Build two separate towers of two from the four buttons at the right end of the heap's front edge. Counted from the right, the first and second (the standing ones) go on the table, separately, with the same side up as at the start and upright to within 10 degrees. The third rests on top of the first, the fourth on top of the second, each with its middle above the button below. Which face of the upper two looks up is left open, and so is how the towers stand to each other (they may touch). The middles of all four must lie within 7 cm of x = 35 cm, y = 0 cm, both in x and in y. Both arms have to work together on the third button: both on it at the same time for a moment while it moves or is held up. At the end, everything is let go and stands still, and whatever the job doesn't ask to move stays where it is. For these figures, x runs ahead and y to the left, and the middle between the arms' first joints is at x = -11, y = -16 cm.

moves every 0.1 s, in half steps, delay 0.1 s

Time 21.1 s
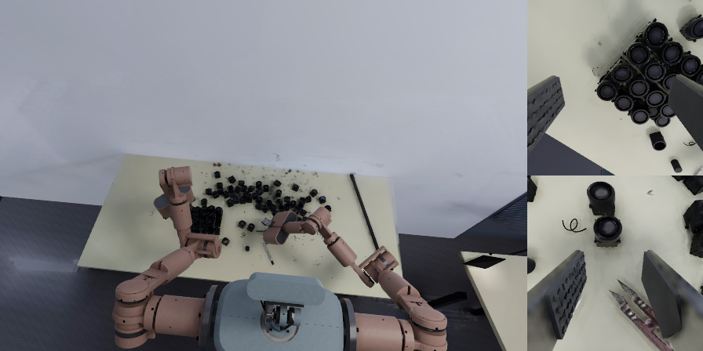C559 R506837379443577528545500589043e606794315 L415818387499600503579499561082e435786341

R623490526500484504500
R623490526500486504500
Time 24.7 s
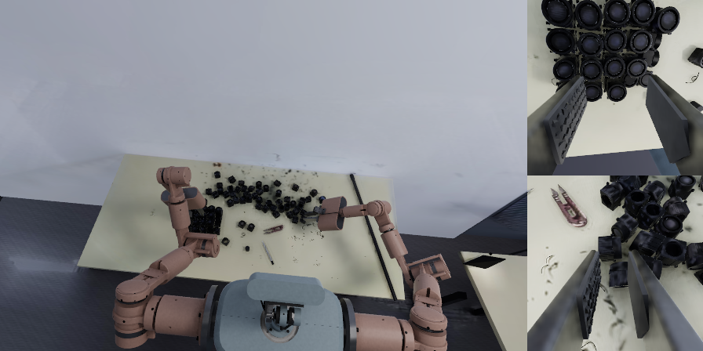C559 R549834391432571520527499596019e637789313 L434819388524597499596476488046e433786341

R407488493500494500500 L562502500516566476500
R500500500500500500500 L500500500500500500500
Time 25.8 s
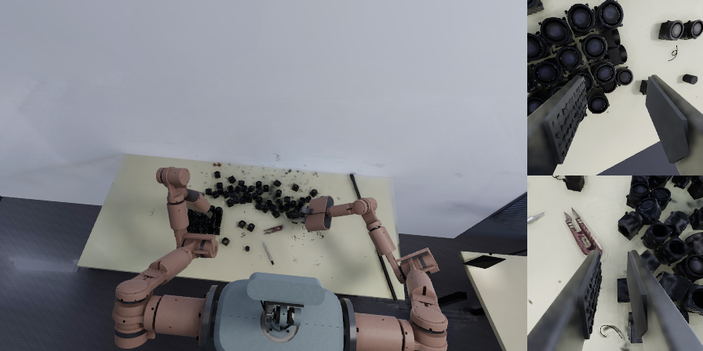C559 R540833390432571518525499597036e632789316 L441819388532595497587469462045e432787341

R561506504500506500507
R570514501500506500500
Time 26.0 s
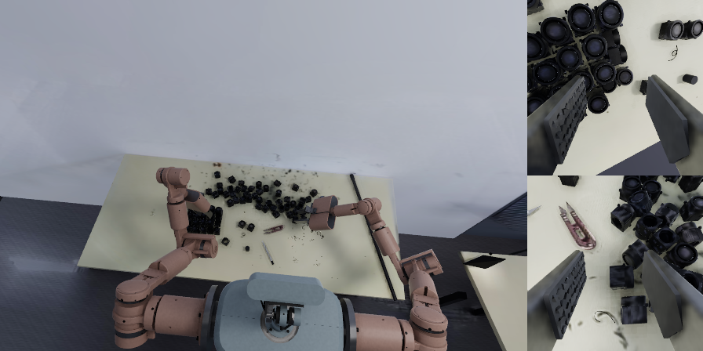C559 R546833390432571520527499596043e636789314 L441819388532595497587469462045e432787341

R564522502
R555528503
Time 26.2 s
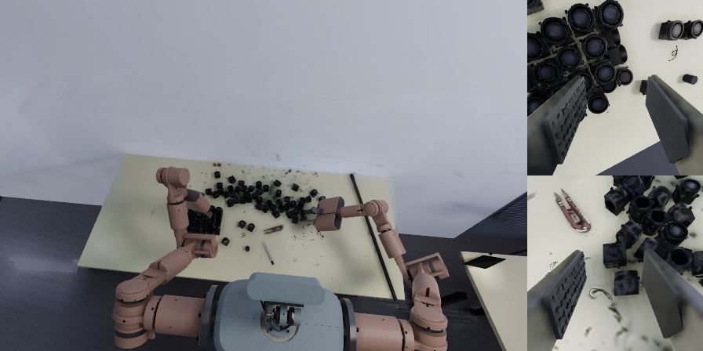C559 R551835390433571520528499596043e638789312 L441819388532595497587469462045e432787341

R542532502
R534534501500502502500
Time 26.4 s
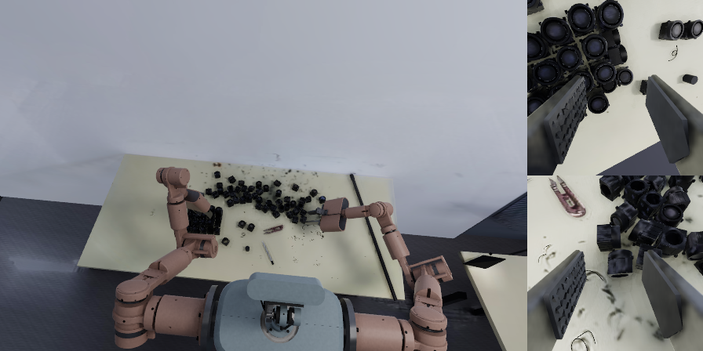C559 R557838391433571521528499596043e641790310 L441819388532595497587469463045e432787341

R518520498
R506506499
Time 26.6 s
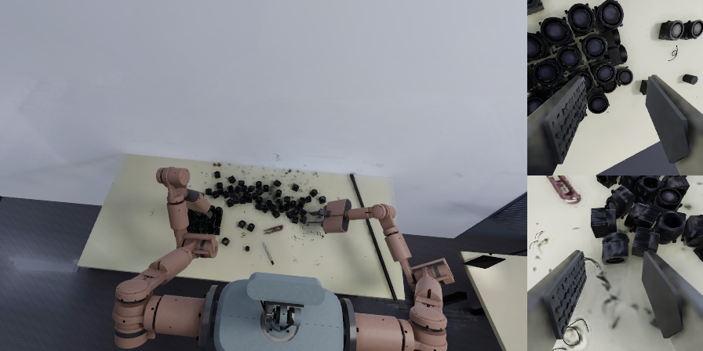C559 R559841390432571521529499596043e642790309 L441819388532595497587469463045e432787341

hold
hold
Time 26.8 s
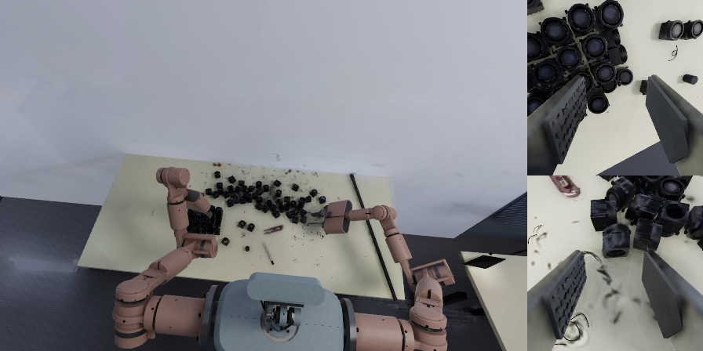C559 R560841390432571521529499596043e642791308 L441819388532595497587469463045e432787341

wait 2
R486512501500510500500
R472524503500518500500
R472526501500510500500
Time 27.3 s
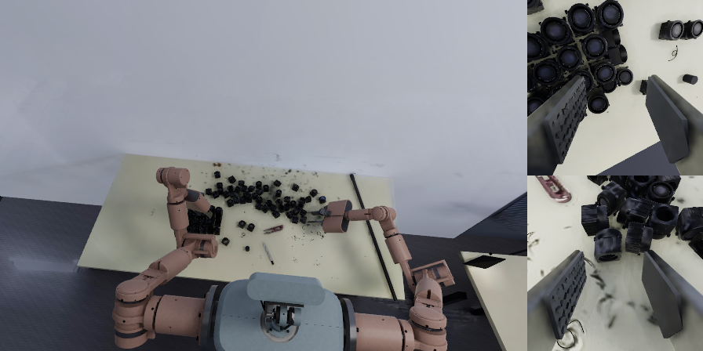C559 R558843392434570526536499593043e641793307 L441819388532595497587469463045e432787341

R476522500500504500500
R480516504
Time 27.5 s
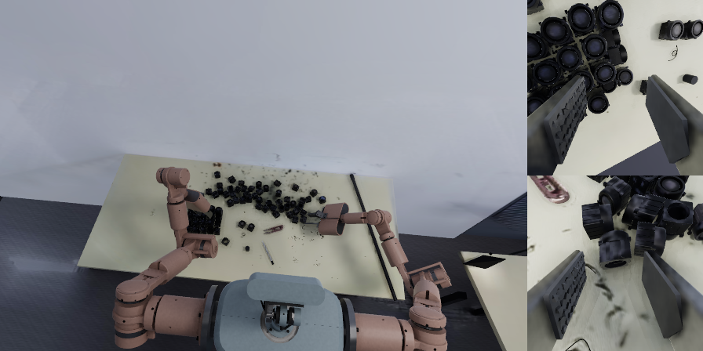C559 R555845392434570527538499593043e639794306 L441819388532595497587469463045e432787341

R482514506
R490510503500500500475
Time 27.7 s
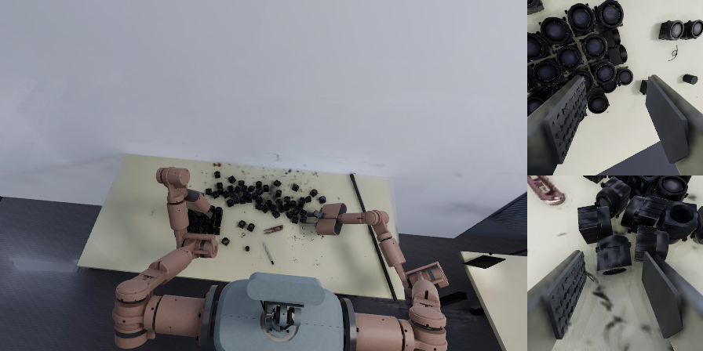C559 R553846393434570528538499592043e638795306 L441819388532595497587469463045e432787341

R496504500500500500475
R498502500500500500490
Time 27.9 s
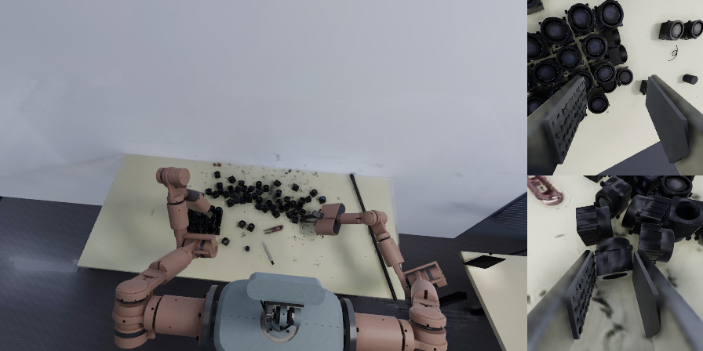C559 R553847393434570528538499592025e637795306 L441819388532595497587469463045e432787341

R498500500500500500493
R500502498500500500494
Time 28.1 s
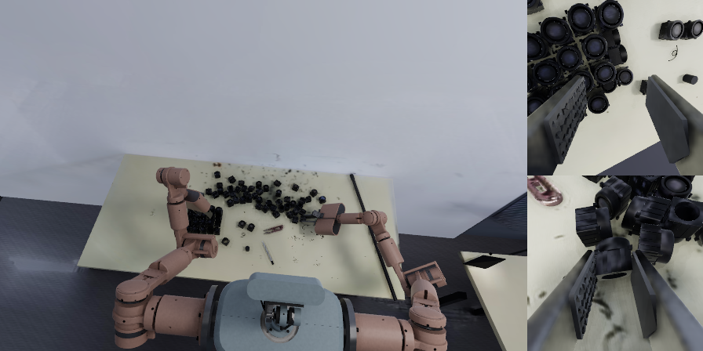C559 R553847393434570528538499592025e637795306 L441819388532595497587469463045e432787341

R500502500500500500494
hold
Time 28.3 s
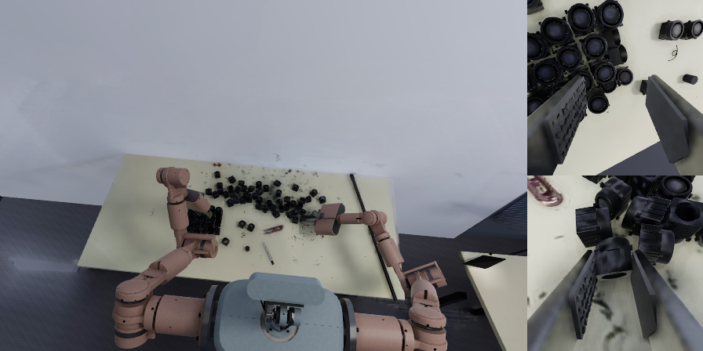C559 R553847393434570528538499592025e637795306 L441819388532595497587469463045e432787341

R500500500500500500504
R506476497 L512500501504512496500
R512454497500500500490 L522500500507522491500
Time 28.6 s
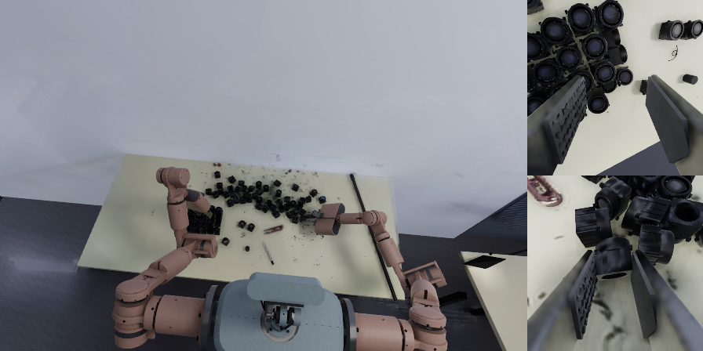C559 R553846392434570528538499592025e637795306 L441819388532595497587469461045e432787341

R504442496500498498504 L532502501511534485500
R489436495 L542502500514544483500e471514495
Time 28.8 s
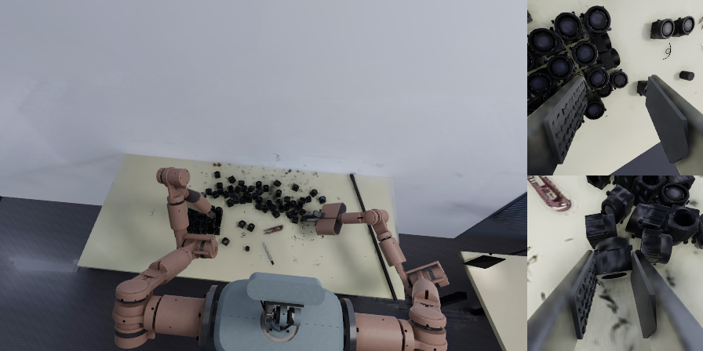C559 R554840391435571527538500593025e639793308 L446819388538593496578466447045e431788341

R449450495502494500500 L546502499518546480500e463518494
R415470494502488500500 L546504498520548480500
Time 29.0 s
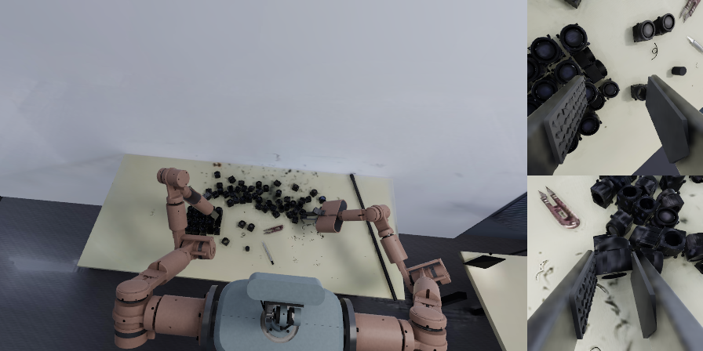C559 R550834391435571526537499593025e637791310 L451819388544590495565465432045e428789340

R395480492500486500500 L546504498520546480500
R387482491500488500500 L546502499522546478500
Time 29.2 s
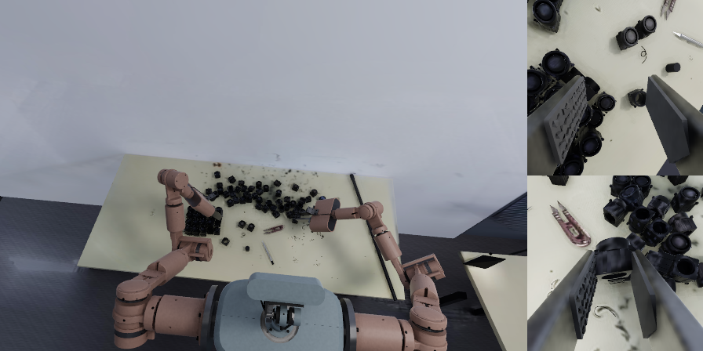C559 R542833390434571524533499594025e633791313 L455820388548587494552466422045e426790339

R387484491500488502500 L546504499524546478500e461516490
R387486491502488502500e412496527 L544506500526544479500e457516488
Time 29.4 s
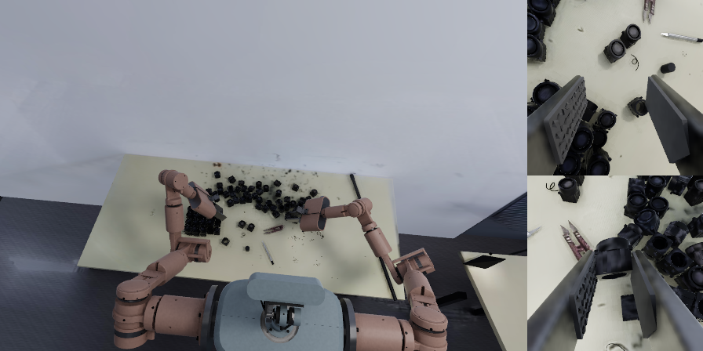C559 R528832389432571520528500596025e624790317 L462819388556582493530472409045e423792338

R385486491500488500500e408492525 L536508498526540479500
R382484489500488502500 L536508498526536479500
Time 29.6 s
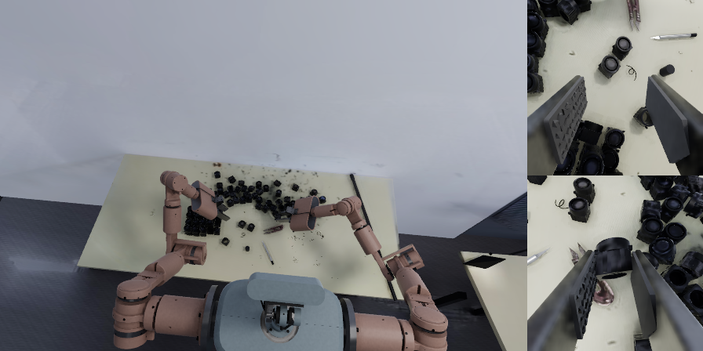C559 R516831388432571517524500597025e615790320 L466820388561579492513480403045e420793337

R385482491500488502500 L544512498523530484500
R389486491500488502500 L554514499519526486500
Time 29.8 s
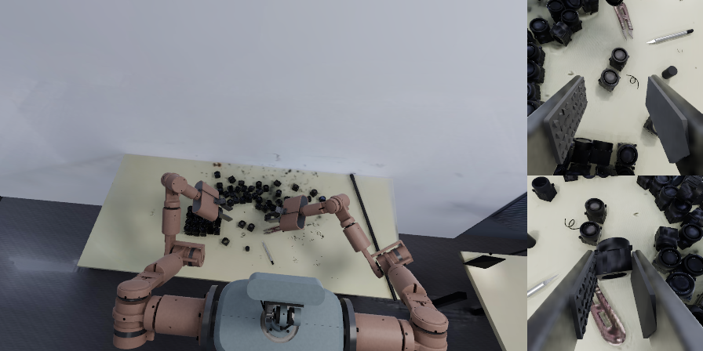C559 R508830388431571515521500598025e608788322 L469821388564576492503487401045e419794336

R407486491500490502500 L550516497517524486500
R427488491500492502500 L544516498515520486500
